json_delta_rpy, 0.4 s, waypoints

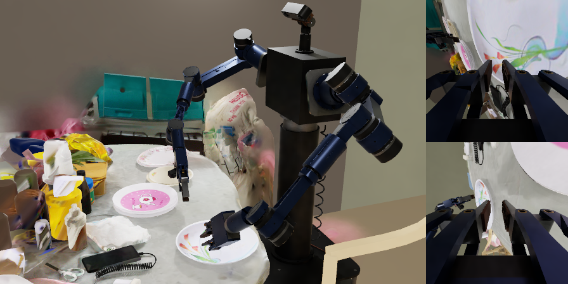R 490 172 79, 14 84 -52, -10 -51 -86, 19. L 517 466 74, 14 -76 -64, 4 65 -76, 17. Camera 935 1678 851, -32 -88 -34, -94 34 0

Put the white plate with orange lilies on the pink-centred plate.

{"right": {"position": {"x": -56.9, "y": 91.4, "z": -23.0}, "rotation": {"roll": 0.0, "pitch": 0.0, "yaw": -0.5}, "grip": 0.28}, "left": {"position": {"x": -43.7, "y": 101.6, "z": -11.8}, "rotation": {"roll": -0.2, "pitch": -0.4, "yaw": 0.5}, "grip": 0.24}}
